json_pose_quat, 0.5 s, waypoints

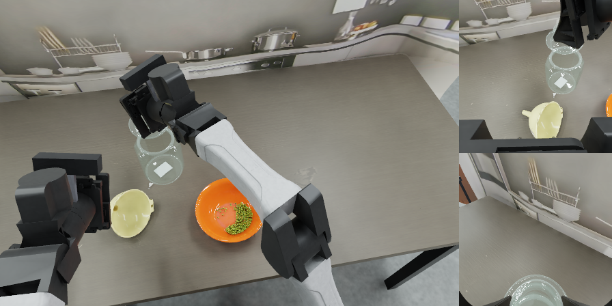R 554 102 223, 72 56 -41, 62 -79 2, 59. L 334 207 232, 82 -5 -57, -13 -99 -10, 39. Camera -1 2 824, 57 -10 -82, -17 -99 0
{"right": {"position": [0.554, 0.102, 0.223], "rotation": [0.170, -0.792, -0.279, -0.515], "gripper": 0.059}, "left": {"position": [0.334, 0.207, 0.232], "rotation": [0.015, -0.882, 0.084, -0.463], "gripper": 0.039}}

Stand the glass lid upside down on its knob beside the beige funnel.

{"right": {"position": [0.532, 0.098, 0.236], "rotation": [0.255, -0.829, -0.238, -0.438], "gripper": 0.018}, "left": {"position": [0.333, 0.200, 0.232], "rotation": [0.075, -0.815, 0.237, -0.524], "gripper": 0.040}}
